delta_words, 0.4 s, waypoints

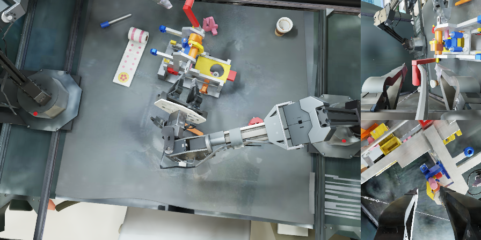R 29 764 264, 18 23 96, -81 -52 28, 30. L -17 630 424, 74 41 -54, -39 91 14, 48. Camera 919, 1 98 19, 100 -1 0

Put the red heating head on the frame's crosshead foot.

R left 5 down 1 near 54 tipnear 3 ccw 1 tipleft 1 open 28 L left 44 down 8 near 41 tipaway 9 cw 6 tipleft 2 open 1
